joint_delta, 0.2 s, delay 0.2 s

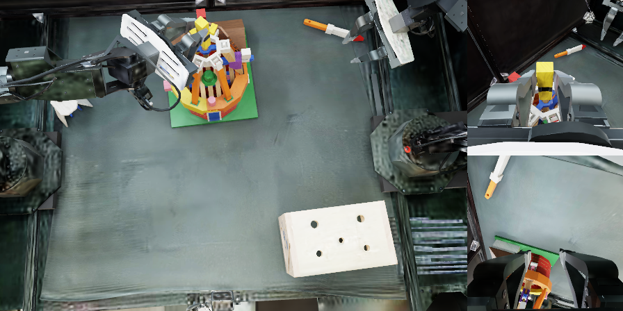R joints -76 -25 46 31 63 72, 204 -307 156, 3 47 -88, -94 -30 -19, 37. L joints 9 -7 18 56 37 112, 180 16 302, 60 -63 -49, -73 -69 -1, 19. Camera -191 -26 901, 23 -2 -97, -5 -100 0

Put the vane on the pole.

R426587490532423574501 L500501500493502506481
